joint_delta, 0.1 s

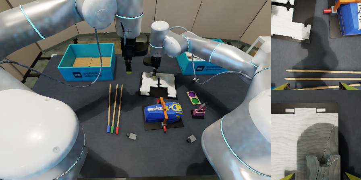R joints -79 47 -15 80 -100 9 44, 844 -135 38, 0 0 -100, 99 -15 0, 62. L joints 100 57 -18 113 79 -10 -59, 642 60 281, 0 0 -100, -100 1 0, 63. Camera 141 35 736, 61 -2 -79, -3 -100 0

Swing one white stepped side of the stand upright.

R501497497497498502500499 L500500500500500500500499
